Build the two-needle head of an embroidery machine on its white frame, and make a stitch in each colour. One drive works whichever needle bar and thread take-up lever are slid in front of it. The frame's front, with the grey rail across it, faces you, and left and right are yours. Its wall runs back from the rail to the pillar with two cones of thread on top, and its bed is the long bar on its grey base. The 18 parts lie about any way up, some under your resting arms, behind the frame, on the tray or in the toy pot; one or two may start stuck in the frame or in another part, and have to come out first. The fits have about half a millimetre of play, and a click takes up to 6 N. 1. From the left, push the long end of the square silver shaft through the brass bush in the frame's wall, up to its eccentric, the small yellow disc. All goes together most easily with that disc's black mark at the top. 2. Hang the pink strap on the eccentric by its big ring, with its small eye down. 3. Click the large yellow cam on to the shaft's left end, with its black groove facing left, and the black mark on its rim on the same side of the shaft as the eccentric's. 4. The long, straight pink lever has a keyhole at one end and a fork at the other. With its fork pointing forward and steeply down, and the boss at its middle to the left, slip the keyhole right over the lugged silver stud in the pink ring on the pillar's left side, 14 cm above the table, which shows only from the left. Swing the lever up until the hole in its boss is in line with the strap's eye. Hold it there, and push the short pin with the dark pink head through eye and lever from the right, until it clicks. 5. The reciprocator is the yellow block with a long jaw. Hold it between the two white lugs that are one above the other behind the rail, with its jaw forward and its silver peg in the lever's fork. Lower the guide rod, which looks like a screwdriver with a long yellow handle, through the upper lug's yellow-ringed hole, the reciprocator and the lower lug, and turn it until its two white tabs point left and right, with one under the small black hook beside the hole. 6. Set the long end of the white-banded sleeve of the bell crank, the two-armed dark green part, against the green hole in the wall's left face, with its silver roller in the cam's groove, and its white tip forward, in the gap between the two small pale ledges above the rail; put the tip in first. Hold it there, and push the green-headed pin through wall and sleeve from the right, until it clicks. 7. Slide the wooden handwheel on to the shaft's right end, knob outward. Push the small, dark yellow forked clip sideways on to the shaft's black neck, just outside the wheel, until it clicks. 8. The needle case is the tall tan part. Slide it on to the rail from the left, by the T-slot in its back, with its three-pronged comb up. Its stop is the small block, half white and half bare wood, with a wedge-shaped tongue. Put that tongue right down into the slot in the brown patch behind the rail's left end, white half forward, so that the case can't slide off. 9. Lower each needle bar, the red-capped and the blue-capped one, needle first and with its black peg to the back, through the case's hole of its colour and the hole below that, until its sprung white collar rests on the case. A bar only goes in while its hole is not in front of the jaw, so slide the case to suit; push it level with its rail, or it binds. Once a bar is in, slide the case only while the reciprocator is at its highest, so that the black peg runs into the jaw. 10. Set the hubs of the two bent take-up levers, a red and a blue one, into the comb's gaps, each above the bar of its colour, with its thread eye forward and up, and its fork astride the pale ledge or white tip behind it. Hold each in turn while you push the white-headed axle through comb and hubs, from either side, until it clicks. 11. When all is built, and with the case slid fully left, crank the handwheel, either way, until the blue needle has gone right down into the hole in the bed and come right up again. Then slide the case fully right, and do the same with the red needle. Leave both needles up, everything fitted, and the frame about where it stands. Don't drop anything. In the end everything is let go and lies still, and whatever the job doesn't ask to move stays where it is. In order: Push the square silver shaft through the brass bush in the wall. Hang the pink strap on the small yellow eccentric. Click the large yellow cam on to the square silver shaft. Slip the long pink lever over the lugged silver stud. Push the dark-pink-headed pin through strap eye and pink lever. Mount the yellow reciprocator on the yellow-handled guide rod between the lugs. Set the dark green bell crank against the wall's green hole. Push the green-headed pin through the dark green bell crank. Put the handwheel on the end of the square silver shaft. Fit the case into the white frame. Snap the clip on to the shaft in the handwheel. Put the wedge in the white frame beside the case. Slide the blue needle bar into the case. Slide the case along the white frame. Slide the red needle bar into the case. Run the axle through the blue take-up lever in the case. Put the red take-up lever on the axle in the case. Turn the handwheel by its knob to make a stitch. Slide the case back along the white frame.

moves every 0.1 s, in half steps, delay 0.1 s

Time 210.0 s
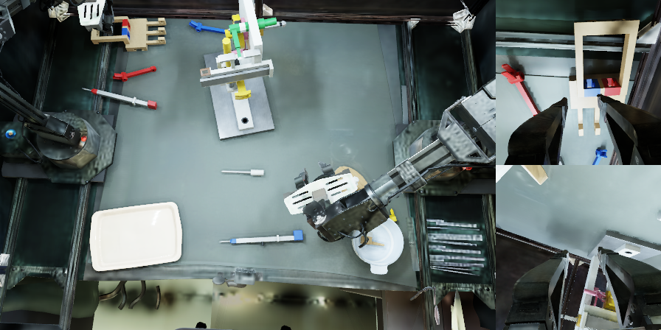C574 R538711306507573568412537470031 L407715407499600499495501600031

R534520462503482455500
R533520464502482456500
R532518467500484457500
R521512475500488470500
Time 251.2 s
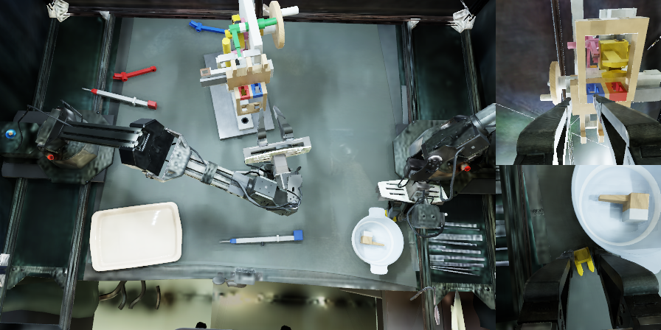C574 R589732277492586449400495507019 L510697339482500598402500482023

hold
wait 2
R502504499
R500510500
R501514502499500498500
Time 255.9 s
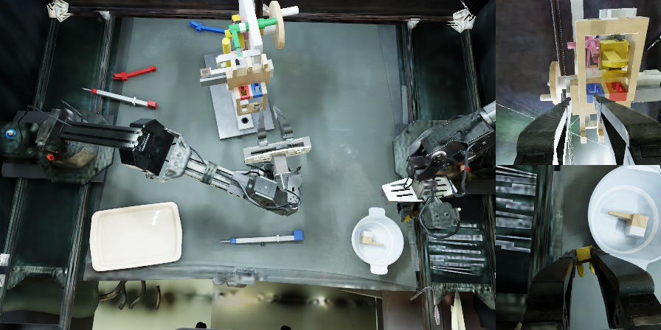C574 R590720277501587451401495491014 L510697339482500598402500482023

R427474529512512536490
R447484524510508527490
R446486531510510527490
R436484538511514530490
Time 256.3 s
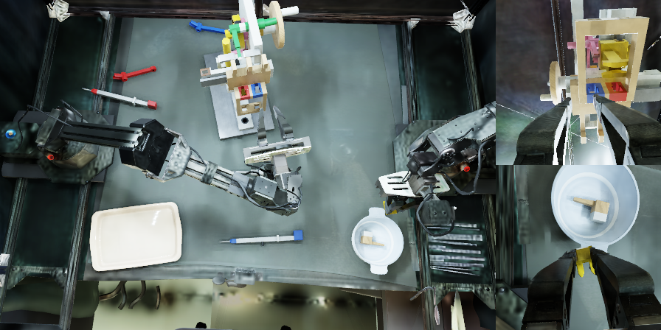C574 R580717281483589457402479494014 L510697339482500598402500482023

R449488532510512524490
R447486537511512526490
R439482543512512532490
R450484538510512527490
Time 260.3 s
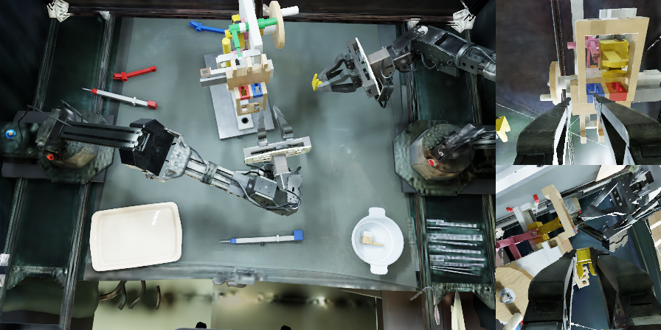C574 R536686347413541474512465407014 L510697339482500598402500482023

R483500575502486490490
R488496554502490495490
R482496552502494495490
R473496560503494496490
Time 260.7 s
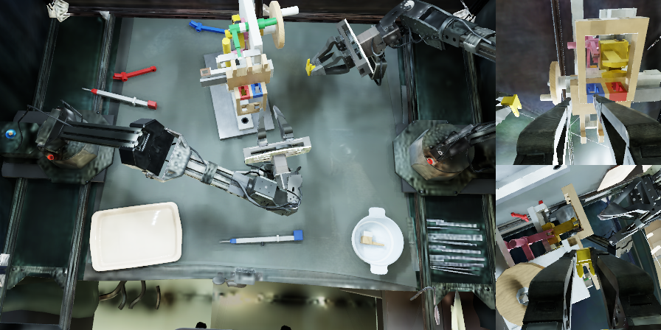C574 R533687357416545469516466407014 L510697339482500598402500482023

R469498573503494496490
R479496550
R479494541
R474492541
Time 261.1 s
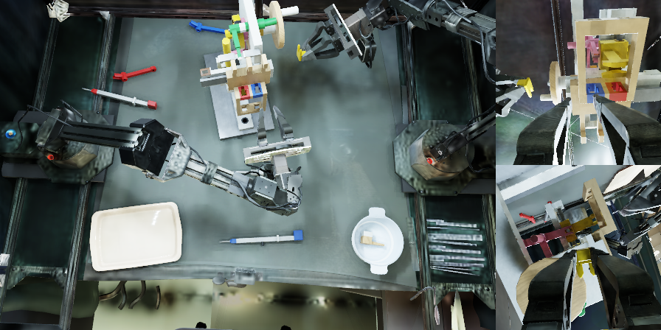C574 R529689368419548467517466408014 L510697339482500598402500482023

R472492542
R478492535502500499490
R480492526
R483490520
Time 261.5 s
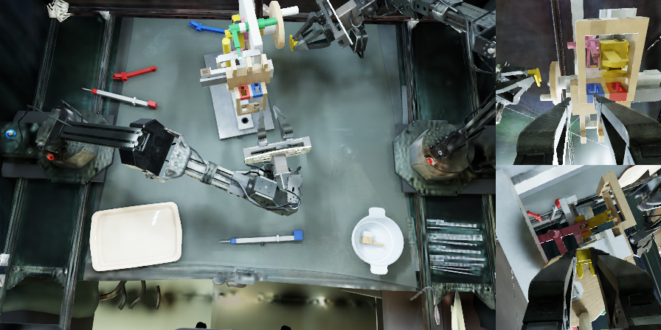C574 R525690375419548467517465408014 L510697339482500598402500482023

R485488515
R485488510
R485488510
R486488507
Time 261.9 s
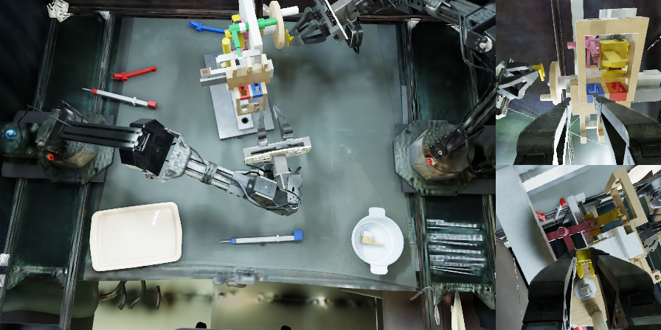C574 R523691378419549467516465408014 L510697339482500598402500482023

R486486507
R487484505
R490484498
R492484493
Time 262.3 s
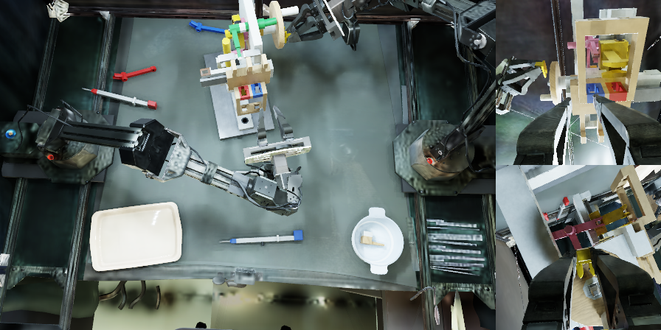C574 R522691381419549468516465408014 L510697339482500598402500482023

R494484492
R494482492
R497486495
R497488495
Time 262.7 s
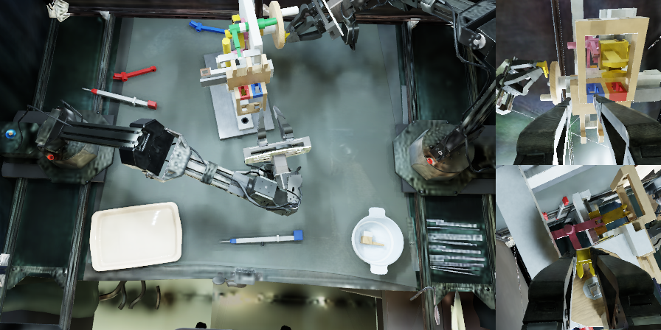C574 R521691380419549467517465408014 L510697339482500598402500482023

R499488498
R501490497
R501494497
R500496500
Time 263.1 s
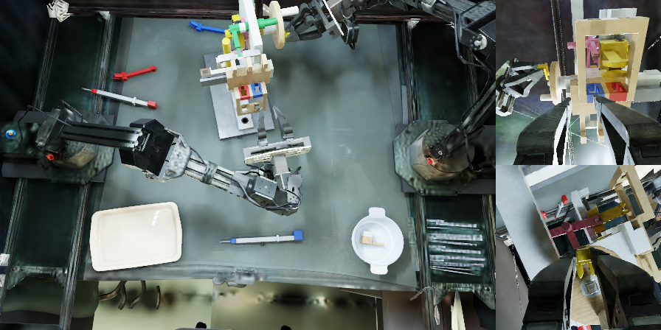C574 R521689380419549467517466407014 L510697339482500598402500482023

hold
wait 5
R496498500508500502490
R490498503517504502490
R488498502520504503490
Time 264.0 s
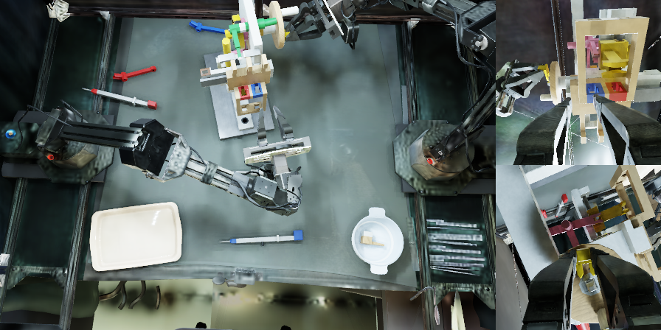C574 R520688380418549470517470406014 L510697339482500598402500482023

R488502499520504503490
R495502498513502502490
R499500498504502500490
hold
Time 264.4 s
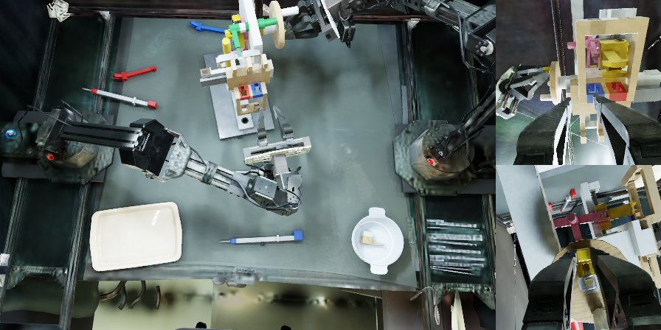C574 R518687381417550475516479404014 L510697339482500598402500482023

R502504495
R501504497
R501504497
R501506497
R501506497
R501506497
R501506497
R501504497
hold
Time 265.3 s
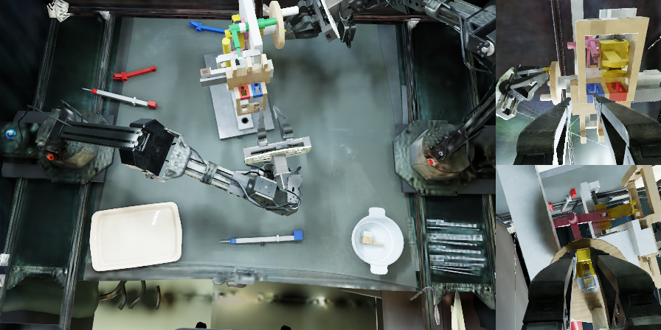C574 R518687380417550476515479404014 L510697339482500598402500482023

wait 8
R500496500
R500494500497500499490
R500492500
R500490500496500497490
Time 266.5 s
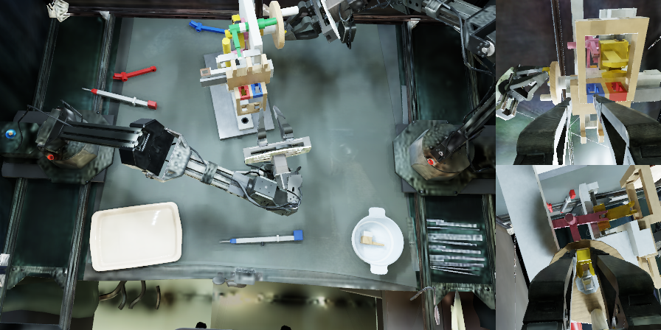C574 R519688380417550475515477404014 L510697339482500598402500482023

R499488503
R497486504
R498484505
R498484505
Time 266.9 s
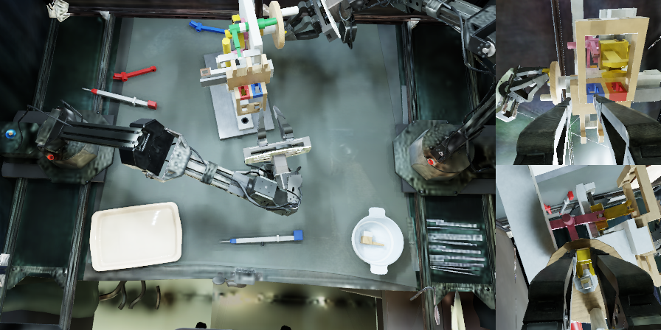C574 R519687379418551474515476404014 L510697339482500598402500482023

R497484506
R498484508
R498484508
R498482508
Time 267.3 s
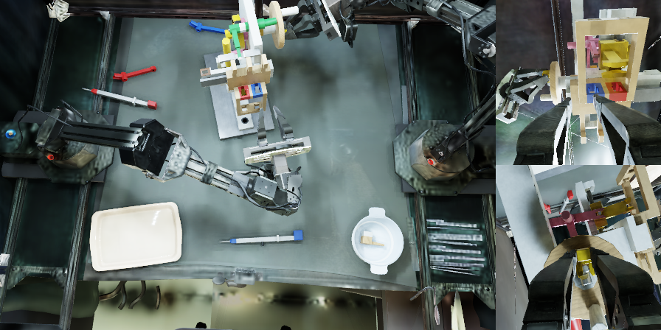C574 R519686379418551474515475404014 L510697339482500598402500482023

R498482508
R498480508
R498478508
R498476508
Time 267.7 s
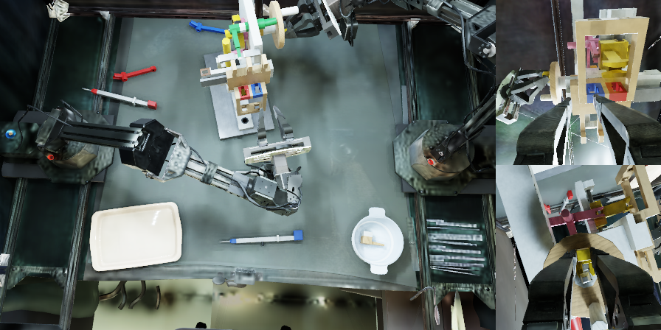C574 R519685379419552474515475404014 L510697339482500598402500482023

R498478508
R498480508
R497482506
R497482506
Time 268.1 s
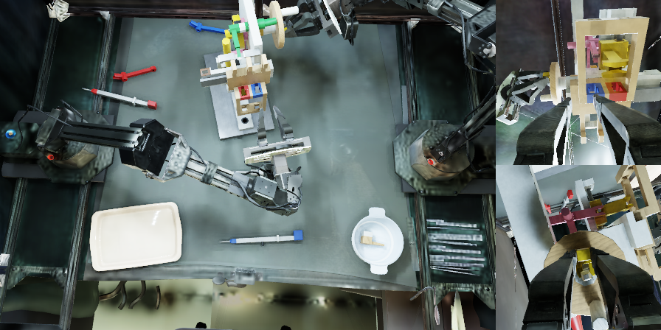C574 R519684380418552474515476404014 L510697339482500598402500482023

R497488504
R499492503
R499494503
hold
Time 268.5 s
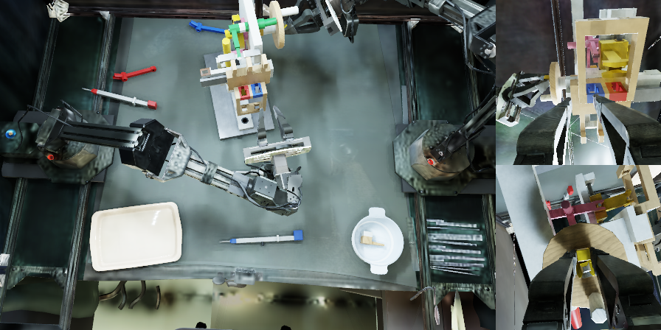C574 R518682380418551474515476404014 L510697339482500598402500482023

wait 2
R498498501
R499496503
hold
R499496503
R498496501
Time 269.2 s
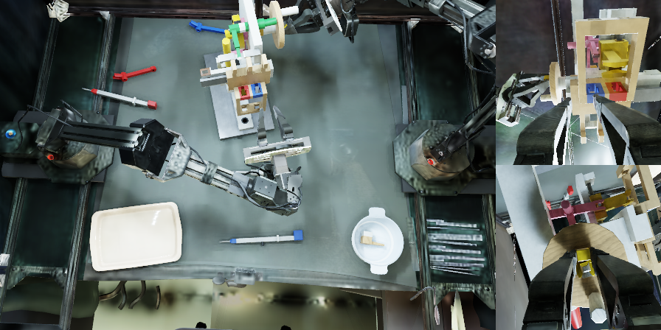C574 R519682380418551474515476404014 L510697339482500598402500482023

R499496503
R499496503
hold
hold
R499496503
R498496501
hold
hold
R499496503
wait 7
R500502500
R500504500
R500504500499500503515
R500504500499500503515
R502508499498500501511
R509526495501498493500
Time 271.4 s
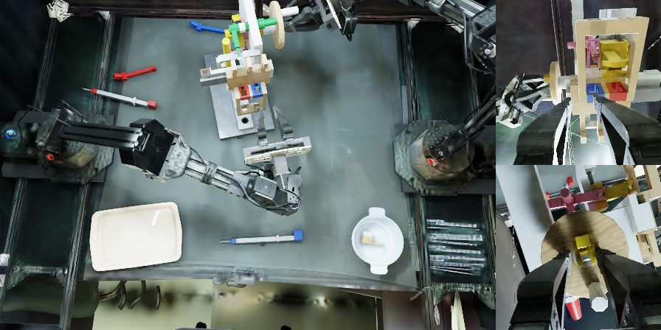C574 R517679381415547475515476404027 L510697339482500598402500482023

R511530494500498491500
R511526494501498493500
R509522495
R518508500
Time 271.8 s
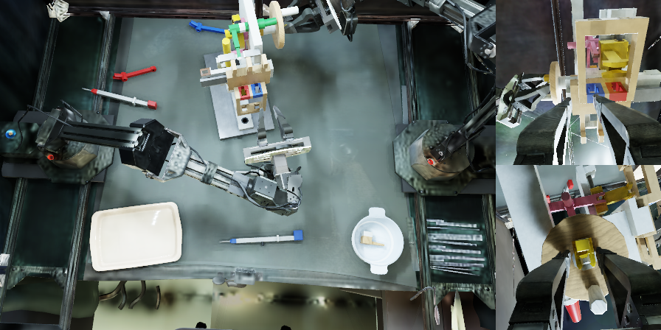C574 R518681381417549475516477404027 L510697339482500598402500482023

R525496505
R543480513
R558468519
R544474515
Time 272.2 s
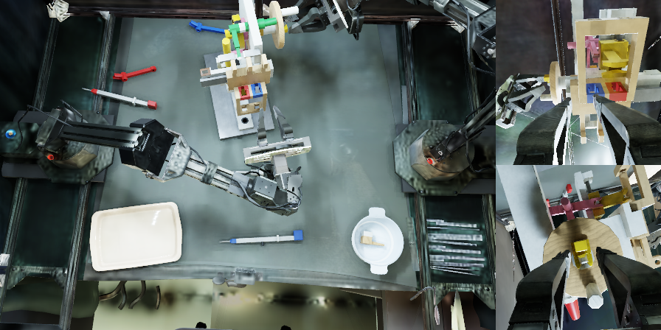C574 R524679382418550474516477404027 L510697339482500598402500482023

R523484508
R504494503
R500494500
R501494502
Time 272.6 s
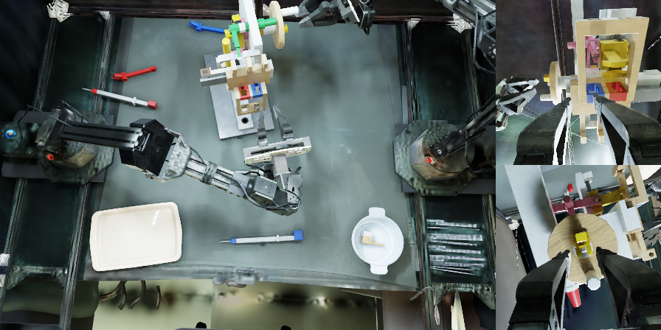C574 R527678383418550474515476404027 L510697339482500598402500482023

R498494501
hold
hold
hold
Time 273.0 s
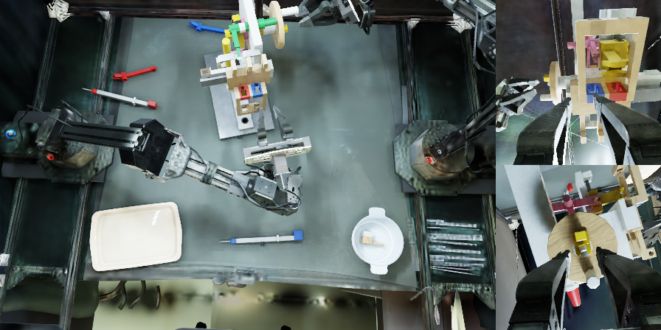C574 R527678383417550474515476404027 L510697339482500598402500482023

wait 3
R517486482502500504500 L496476488490504498500
R536474465504502507500 L491448475482510496500
R548470454504502507500 L490426464477512494500
R524458435507506517500 L478404467470516491500
R494446417512510527500 L469394476466518491500
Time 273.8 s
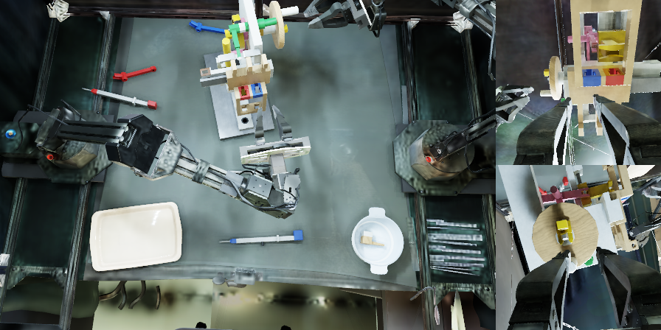C574 R532671377415547477515480403027 L509689336487510599401500487023

R461440405512514535500 L453390493462518488500
R441440402508516536500 L441396504462518488500
R441454414501518531500 L439420512465516489500
R450468427495518525500 L442438515470514491500
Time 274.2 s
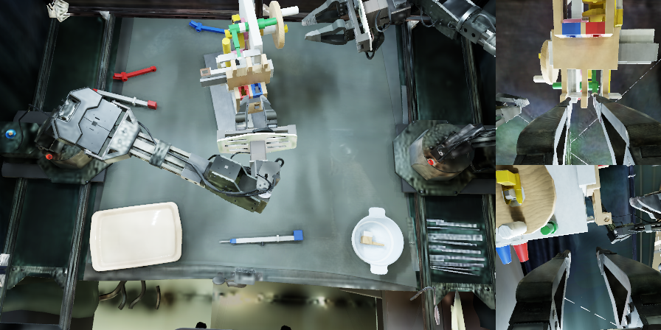C574 R524657360404527490509492401027 L500669335500534594400506498023

R458478438492518523500 L444452514473512492500
R473494462493512513500 L464472508484508495500
R477506460486514507500 L458478511481508494500
R477512449480518504500 L445484516478510493500
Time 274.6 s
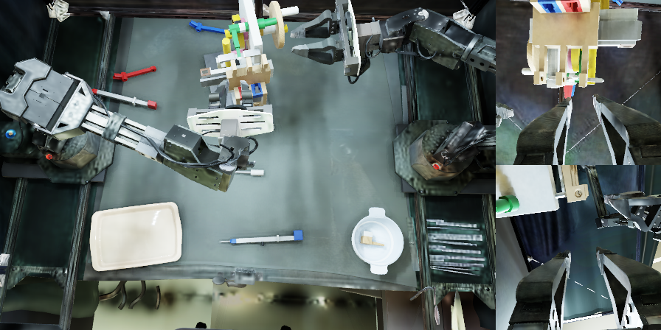C574 R519651351401515497502490401027 L492662338506545589401510501023

R475514436478516505500 L440476518477510490500
R481532431476514497500 L434486521475510491500
R490550438471514488500 L430496521474510489500
R493554440474512485500 L434500521475508491500
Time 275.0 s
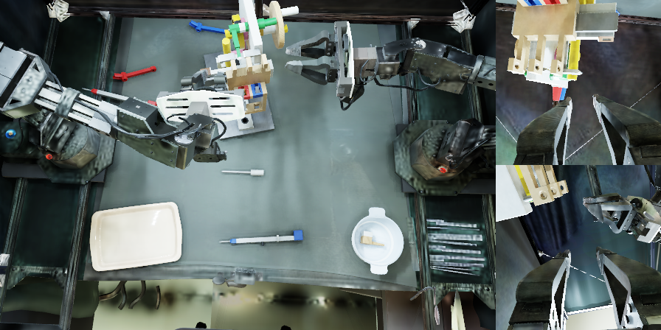C574 R516651339401512506491476403027 L480657341516558580402518507023

R499564442475510479500 L434508521477508490500
R505574441478508475500 L433518522477508490500
R508578442479506473500 L435524519475508491500
R513582439482504471500 L439530517475506491500
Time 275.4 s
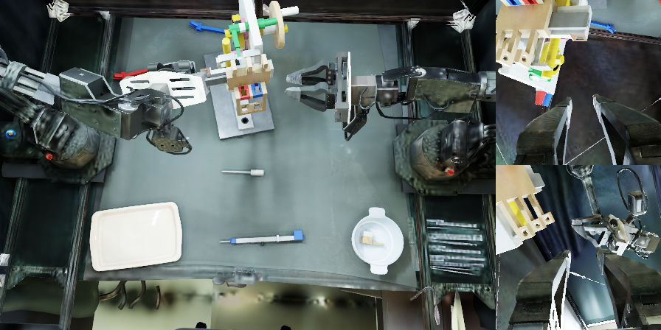C574 R517657330403521509484465408027 L469657344525566571404526510023

R517582439484502470500 L441538513477506490500
R520584440486500469500 L442542510477508490500
R525584439487498466500 L464534505485504497500
R528584442490496464500 L488524502494500501500
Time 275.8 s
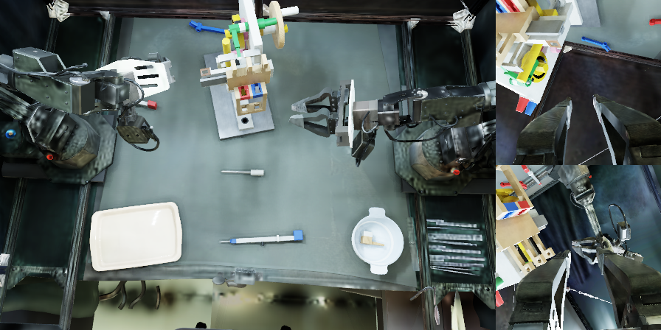C574 R521669319408537507476457413027 L456660347535573558407536510023

R532584440490496464500 L502518499
R521564459496496475500 L506518499
R524562460498496474500 L508516498
R532570458498496470500 L508516498
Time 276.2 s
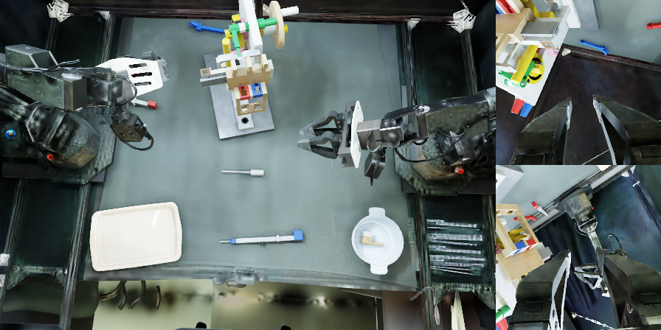C574 R525676311413549503472456415027 L456661347535573558407536510023

R540578443497492465500 L506512499
R527560461500494475500 L503508501
R532562463502492474500 L500504500
R539570459502492470500
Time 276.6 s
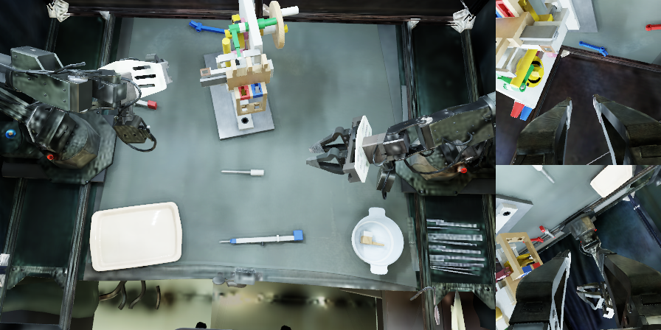C574 R530683304421561499468457416027 L457663347533574558407535510023

R548576450504490464500
R554576449505488463500
R558574451505488463500
R557572454505488463500
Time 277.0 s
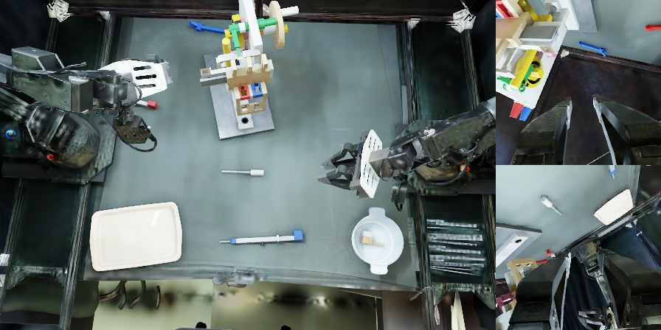C574 R539692295432573494466461414027 L457663347533574558407534510023

R560570455508488464500
R565570456510486463500
R563564460509486466500
R566560463509486466500
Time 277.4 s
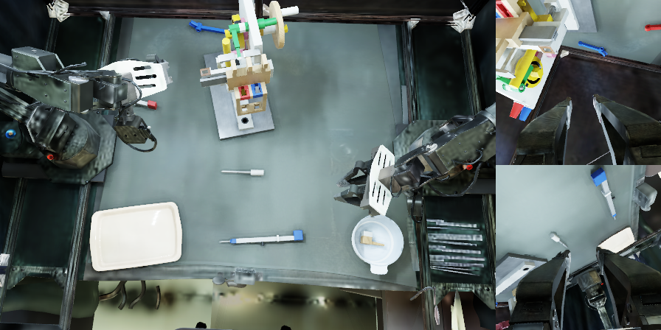C574 R549700287447584491465469412027 L457663347533574558407534510023

R569558464511486465500
R565554465512486467500
R565550465513484468500
R567548464514484467500
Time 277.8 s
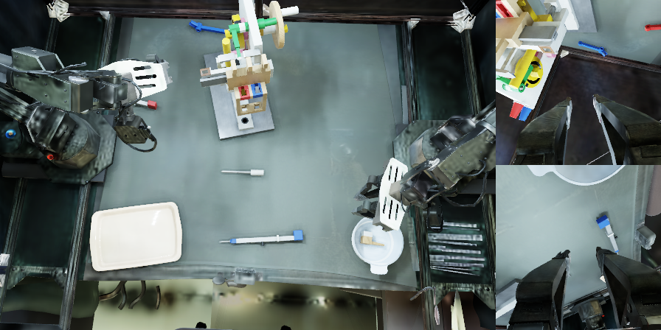C574 R560707281463593490467477408027 L457663347533574558407534510023

R560544468514484470500
R561542465514484470500
R560542464514484470500
R558542465515484472500
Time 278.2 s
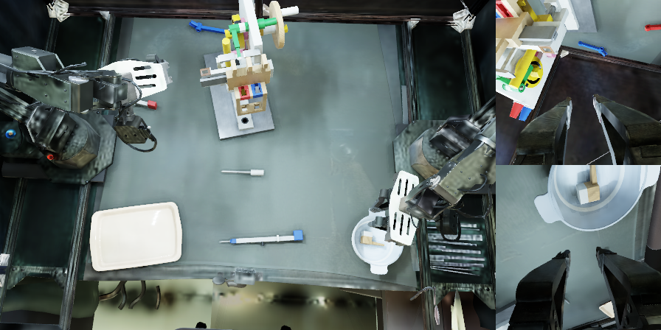C574 R571712274480598493472487405027 L457663347533574558407534510023

R540542468513486477500
R525540471511488483500
R516536475509492486500
R514532479508492489500
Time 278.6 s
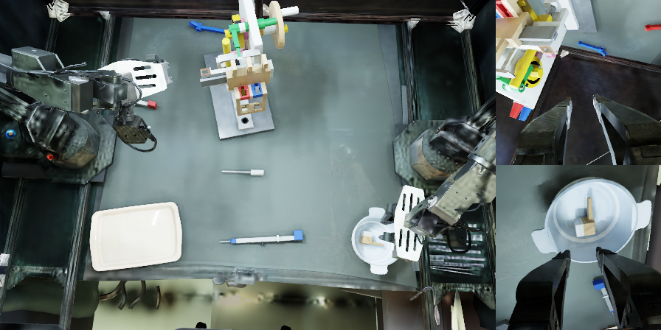C574 R576717268490599495476493403027 L457663347533574558407534510023

R509530484509492491500
R509526486507494492500
R510526488508494494500
R509524491508494494500
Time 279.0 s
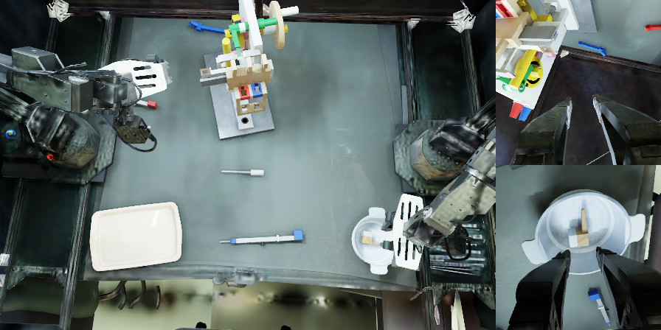C574 R576719266493600497478495403027 L457663347533574558407534510023

R511524490508494494500
R510522493507494492500
R507518496506496494500
R504516500505496497500
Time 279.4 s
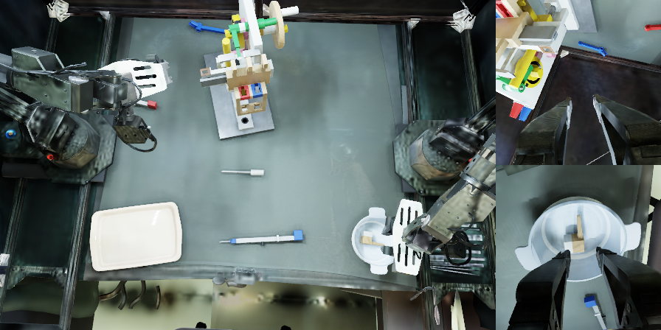C574 R577720263495600497479497402027 L457663347533574558407534510023

R506516503505496497500
R506516503505496497500
R506516503505498497500
R506516506505498497500
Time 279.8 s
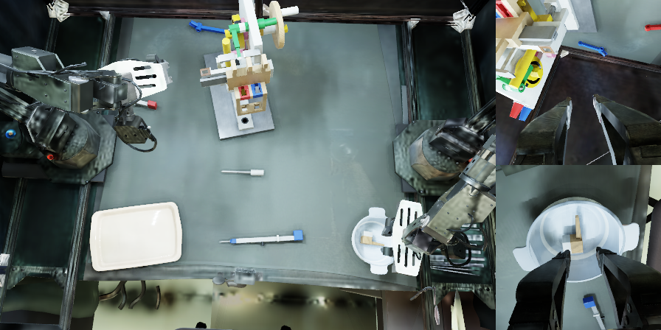C574 R577721263496600498479497402027 L457663347533574558407534510023

R506512506505498497500
R505508504
R503504505
R502502504
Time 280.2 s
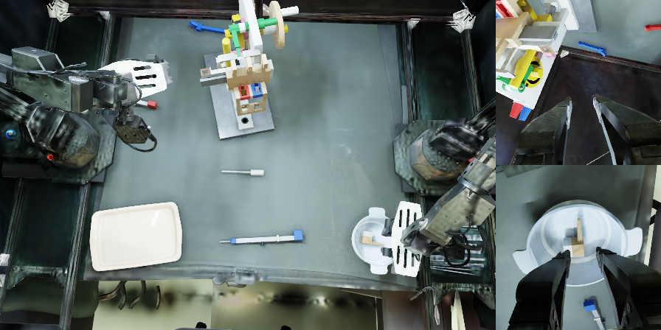C574 R578722263496600499480498402027 L457663347533574558407534510023

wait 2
R501524502
R501542502501500497500
R499538498
R498534501
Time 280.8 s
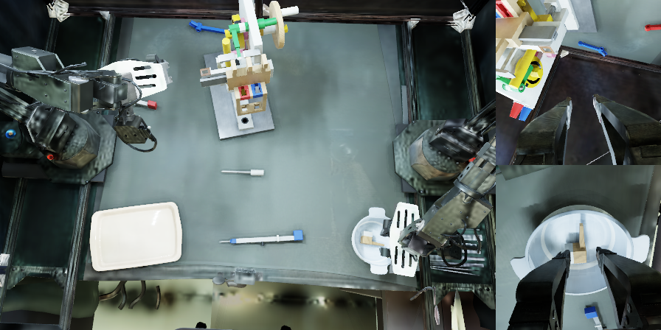C574 R578727263497600500481500402027 L457663347533574558407534510023

R498532501
R499528503
R496524502
R497520504
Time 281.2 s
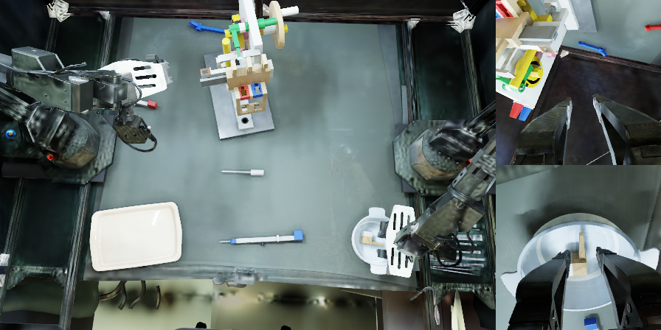C574 R578732263498600500481499402027 L457663347533574558407534510023

R497518504
R497518504
R497518504
R497512504
